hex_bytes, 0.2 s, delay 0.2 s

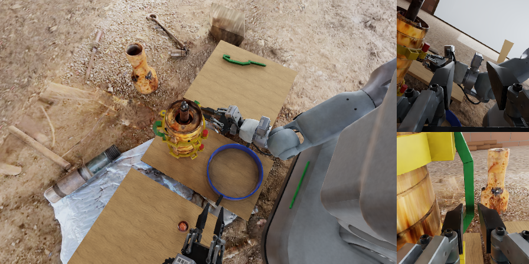R 5 696 357, -88 14 46, 46 -2 89, 17. L 36 546 23, 29 -6 95, 82 -50 -28, 36. Camera 917, 0 93 37, 100 0 0

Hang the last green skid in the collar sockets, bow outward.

86699F7208027E07FEC1E800800800800800800A58
